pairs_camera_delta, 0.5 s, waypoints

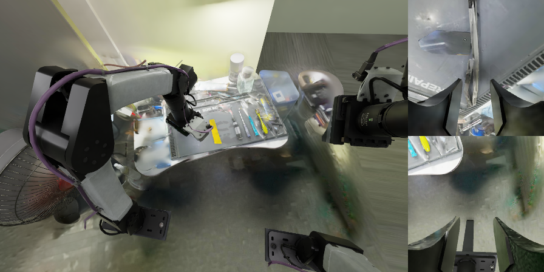R 325 2 397, 13 -5 99, 99 7 -13, 45. L -83 -39 629, 17 52 83, -65 69 -30, 38. Camera 564, -8 -44 -90

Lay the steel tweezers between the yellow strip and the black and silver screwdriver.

R: position x=+0 y=+0 z=+0 rotation rx=-0.1 ry=+0.1 rz=+0.1 grip=-1 | L: position x=+3 y=+0 z=+10 rotation rx=+0.4 ry=+0.1 rz=-0.1 grip=+1
